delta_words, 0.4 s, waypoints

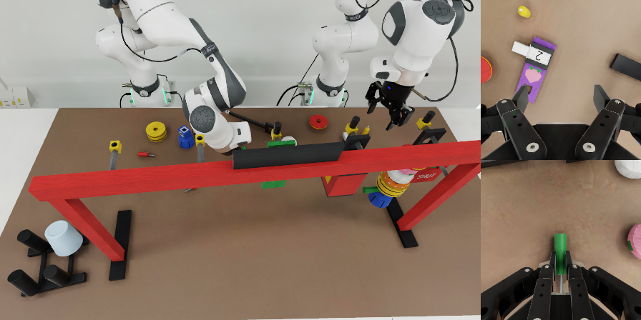R 8 861 649, 29 89 37, 79 0 -62, 16. L 442 665 637, 3 100 1, 49 -1 -87, 77. Camera 876, 1 81 58, 100 -2 0

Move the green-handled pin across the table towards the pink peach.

R left 5 up 1 near 5 tipnear 2 ccw 1 tipleft 1 open 18 L left 8 down 66 away 36 tipaway 3 cw 55 tipleft 2 close 1
